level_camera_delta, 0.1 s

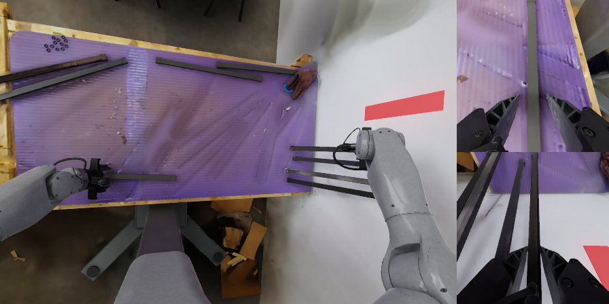R 689 647 -6, 61 79 -4, 7 0 100, 20. L -197 953 -108, 42 91 -3, -7 0 -100, 46. Camera 967, 28 96 -2, 96 -28 0

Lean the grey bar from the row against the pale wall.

R501503499500499500519 L501502499499500500455
